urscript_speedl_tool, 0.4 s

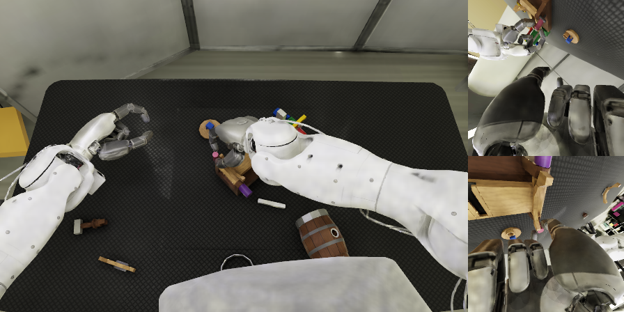R -41 708 335, -36 93 -9, 16 -3 -99, 22, tips -39 -82 197, -36 -108 196, -18 -77 99, 1 -78 93, 19 -85 82. L -197 637 371, 82 50 28, -31 -2 95, 27, tips -47 80 196, -45 114 197, -21 74 101, -1 77 95, 18 83 84. Camera 786, 0 91 42, 100 0 0

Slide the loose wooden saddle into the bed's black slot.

speedl(in_tool([0.002, 0.002, -0.047, 0.00, 0.01, 0.00]), a=5) # right
rq_move(174) # right
set_thumb([-0.002, 0.004, 0.002]) # right
set_index([-0.002, -0.005, 0.002]) # right
set_middle([0.000, 0.000, 0.000]) # right
set_ring([0.000, 0.000, 0.000]) # right
set_little([0.000, 0.000, 0.000]) # right
speedl(in_tool([0.000, 0.000, 0.000, 0.00, 0.00, 0.00]), a=5) # left
rq_move(176) # left
set_thumb([0.000, 0.000, 0.000]) # left
set_index([0.000, 0.000, 0.000]) # left
set_middle([0.000, 0.000, 0.000]) # left
set_ring([0.000, 0.000, 0.000]) # left
set_little([0.000, 0.000, 0.000]) # left
